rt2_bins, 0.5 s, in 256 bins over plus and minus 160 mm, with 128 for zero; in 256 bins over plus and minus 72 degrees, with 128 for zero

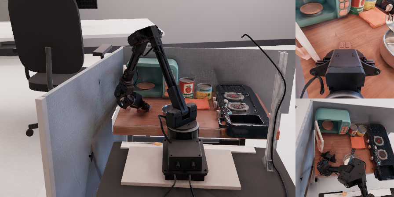R 314 134 30, 71 -45 -54, -52 -85 1, 33. Camera -999 53 566, 93 4 -36, 5 -100 0

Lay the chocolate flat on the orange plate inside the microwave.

0 201 109 158 129 127 166 142
